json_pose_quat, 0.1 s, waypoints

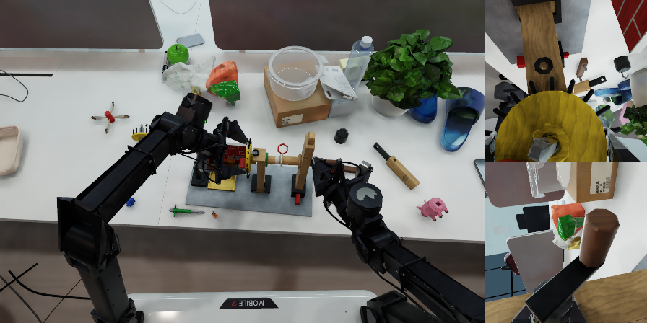R 343 -171 173, 90 37 -23, -25 2 -97, 22. L 368 2 174, 2 -73 -68, 98 -12 16, 76. Camera -20 -14 863, 48 3 -88, -2 -100 -4
{"right": {"position": [0.343, -0.171, 0.173], "rotation": [0.535, -0.624, 0.473, -0.317], "gripper": 0.022}, "left": {"position": [0.368, 0.002, 0.174], "rotation": [0.315, 0.706, 0.585, -0.244], "gripper": 0.076}}

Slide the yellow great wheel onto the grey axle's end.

{"right": {"position": [0.343, -0.170, 0.172], "rotation": [0.536, -0.623, 0.473, -0.317], "gripper": 0.001}, "left": {"position": [0.368, 0.001, 0.174], "gripper": 0.088}}
